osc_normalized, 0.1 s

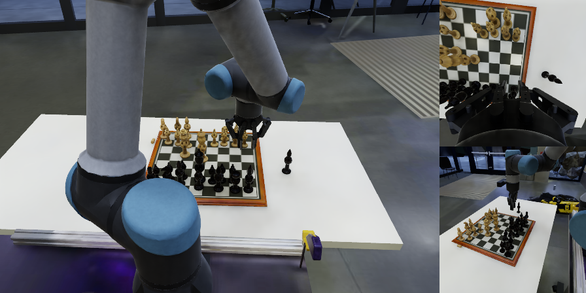R 452 -163 113, 0 0 -100, 8 -100 0, 29. Camera -351 -99 685, 81 2 -59, 2 -100 -1

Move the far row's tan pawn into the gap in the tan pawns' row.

[0.178, 0.028, 0.007, 0.000, 0.001, 0.131, 0.32]
